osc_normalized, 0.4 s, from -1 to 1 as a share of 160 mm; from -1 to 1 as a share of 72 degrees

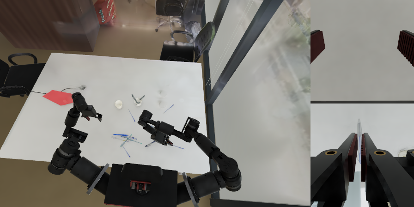R 274 -157 57, -12 -64 -76, 98 -21 2, 5. L 372 465 149, -1 -1 -100, 2 -100 1, 86. Camera -91 -42 1367, 48 3 -88, 10 -99 2

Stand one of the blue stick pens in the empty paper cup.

[0.009, 0.002, 0.593, 0.200, -0.092, -0.039, 1.00, 0.000, 0.000, 0.000, 0.000, 0.000, 0.000, -1.00]
